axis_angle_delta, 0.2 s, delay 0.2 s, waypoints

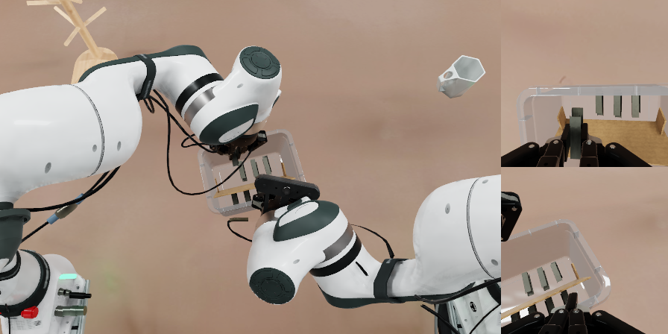R 184 -46 151, 65 -14 -75, -21 -98 0, 0. L 284 68 143, -3 16 -99, 18 -97 -16, 16. Camera -93 20 1037, 36 1 -93, -1 -100 -1

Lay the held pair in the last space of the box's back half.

right position: 0.4 -0.3 -1.1; rotation: 0.03 0.26 0.97 1.2
left position: 0.3 0.4 -3.1; rotation: -0.20 -0.23 0.95 1.5; gripper: 0.0
